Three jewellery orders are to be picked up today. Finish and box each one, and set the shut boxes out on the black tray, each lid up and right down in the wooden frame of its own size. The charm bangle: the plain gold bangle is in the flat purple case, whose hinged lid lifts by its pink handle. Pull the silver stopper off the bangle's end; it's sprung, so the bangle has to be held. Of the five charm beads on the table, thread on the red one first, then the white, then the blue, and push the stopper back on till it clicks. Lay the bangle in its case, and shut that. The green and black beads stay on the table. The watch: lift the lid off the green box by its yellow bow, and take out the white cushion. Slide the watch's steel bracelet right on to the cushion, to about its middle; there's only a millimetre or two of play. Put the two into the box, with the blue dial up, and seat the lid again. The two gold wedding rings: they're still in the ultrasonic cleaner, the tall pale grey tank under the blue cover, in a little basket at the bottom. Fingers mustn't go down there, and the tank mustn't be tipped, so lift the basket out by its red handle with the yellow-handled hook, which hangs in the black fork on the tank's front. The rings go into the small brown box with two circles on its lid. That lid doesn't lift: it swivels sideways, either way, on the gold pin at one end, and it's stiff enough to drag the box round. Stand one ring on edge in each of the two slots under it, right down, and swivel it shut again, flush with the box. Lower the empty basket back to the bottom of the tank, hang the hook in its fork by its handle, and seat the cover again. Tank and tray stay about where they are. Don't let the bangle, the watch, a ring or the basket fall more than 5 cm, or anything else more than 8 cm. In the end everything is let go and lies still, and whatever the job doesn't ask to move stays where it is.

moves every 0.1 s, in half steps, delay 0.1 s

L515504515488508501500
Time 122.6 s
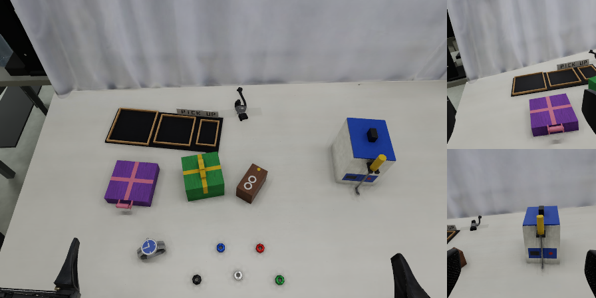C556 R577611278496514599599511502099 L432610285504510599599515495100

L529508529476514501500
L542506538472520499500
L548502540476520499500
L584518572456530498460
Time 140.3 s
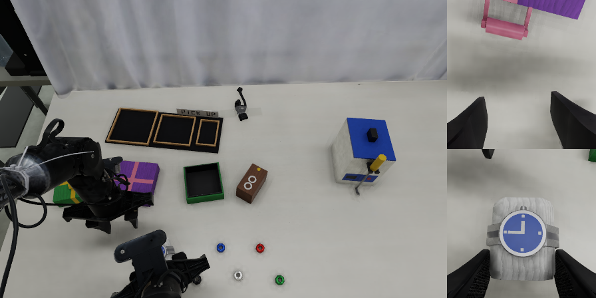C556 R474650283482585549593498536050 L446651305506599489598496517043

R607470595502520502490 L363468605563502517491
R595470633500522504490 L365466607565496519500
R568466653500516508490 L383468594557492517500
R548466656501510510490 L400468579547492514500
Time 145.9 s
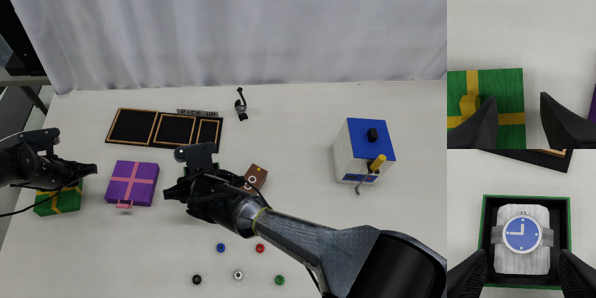C556 R490650329490584553598501519057 L413653333493593537598499520030

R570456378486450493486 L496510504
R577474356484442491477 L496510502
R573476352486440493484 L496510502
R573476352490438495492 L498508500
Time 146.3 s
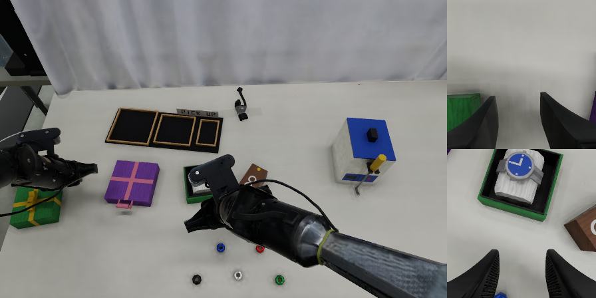C556 R501642309481589541590498544033 L413653333493593537598499520030

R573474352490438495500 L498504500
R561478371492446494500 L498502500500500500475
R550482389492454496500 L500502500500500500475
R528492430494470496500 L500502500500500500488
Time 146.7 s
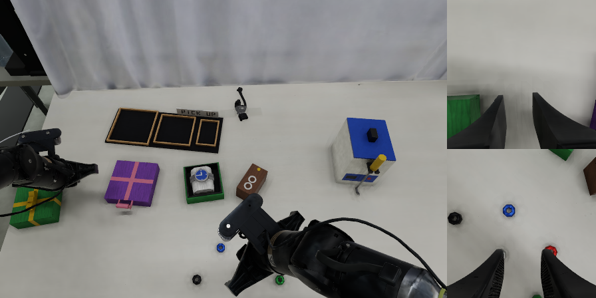C556 R514637285472592529569498572029 L413654333493593537598499520002

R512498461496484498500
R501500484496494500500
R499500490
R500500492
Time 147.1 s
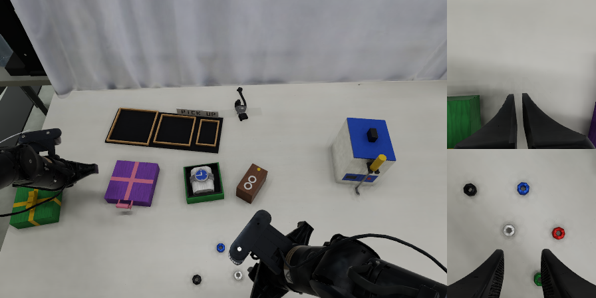C556 R516637281471592526564498577029 L413654334493593537598499520001

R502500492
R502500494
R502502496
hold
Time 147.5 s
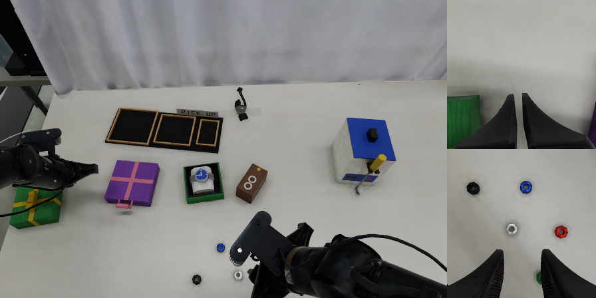C556 R516637280471592525564499577029 L413654334493593537598499520001

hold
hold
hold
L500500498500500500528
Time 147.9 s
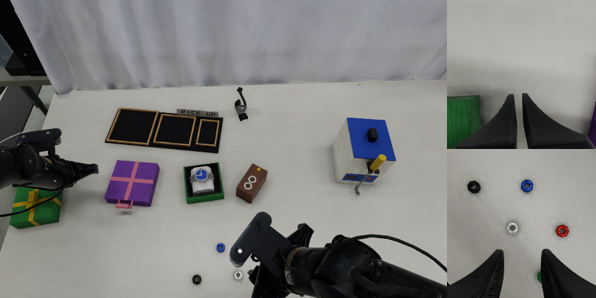C556 R516637280471593524564500577029 L413654334493593537598499520001

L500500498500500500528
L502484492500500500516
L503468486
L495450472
